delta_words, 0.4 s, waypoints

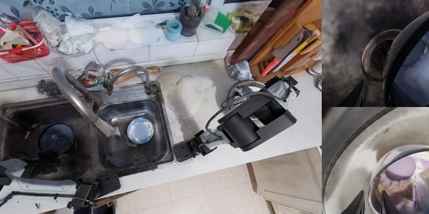R 437 650 243, 9 99 5, 86 -10 49, 22. L -456 848 47, -2 95 32, -21 -32 92, 29. Camera 907, 7 93 36, 100 -7 0

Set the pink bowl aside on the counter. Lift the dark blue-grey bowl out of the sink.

R down 20 near 1 tipaway 0 close 3 L left 12 down 3 away 6 cw 1 tipleft 2 close 4
